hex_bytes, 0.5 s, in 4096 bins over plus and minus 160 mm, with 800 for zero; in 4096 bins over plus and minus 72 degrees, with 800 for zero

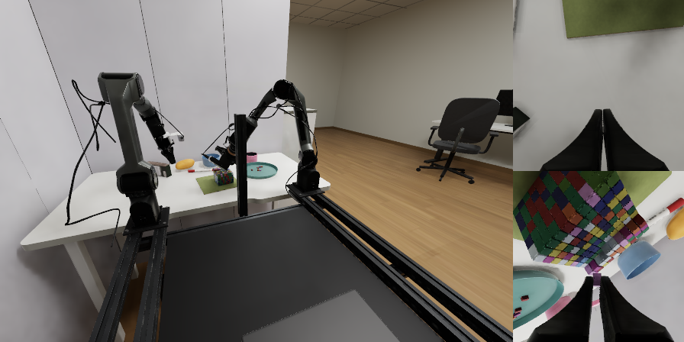R -144 343 903, -32 70 64, -85 -51 13, 6. L -392 307 841, 24 97 9, 41 -2 -91, 0. Camera 442, 0 39 92, 100 0 0

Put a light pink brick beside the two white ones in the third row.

80D8188477F380D404F9D800800800800800800FFF
